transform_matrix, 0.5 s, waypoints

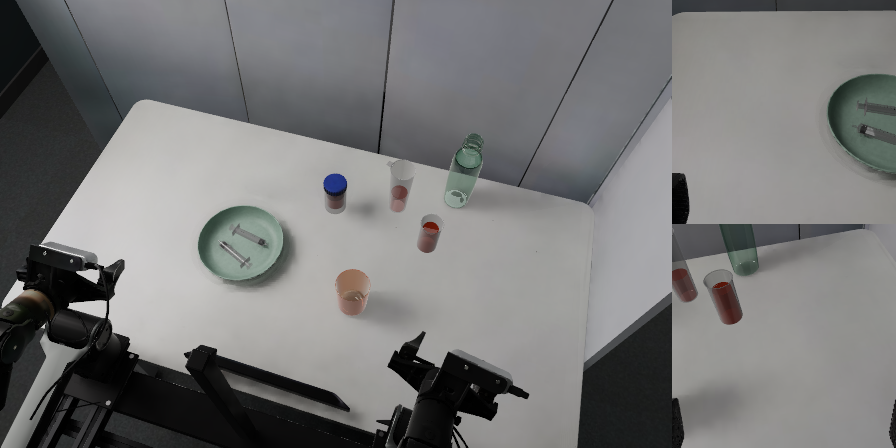R 109 -321 271, 86 -10 -50, -18 -98 -11, 94. L 100 306 261, 85 3 -52, 6 -100 4, 94. Camera -209 -231 1119, 50 15 -85, 29 -96 0
right matrix: 0.476 -0.178 0.861 0.109 -0.180 -0.978 -0.103 -0.321 0.861 -0.106 -0.497 0.271; gripper: 0.094
left matrix: 0.516 0.060 0.854 0.100 0.064 -0.997 0.031 0.306 0.854 0.039 -0.519 0.261; gripper: 0.094

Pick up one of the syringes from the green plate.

left matrix: 0.732 0.080 0.677 0.126 0.156 -0.986 -0.053 0.291 0.663 0.145 -0.734 0.246; gripper: 0.087
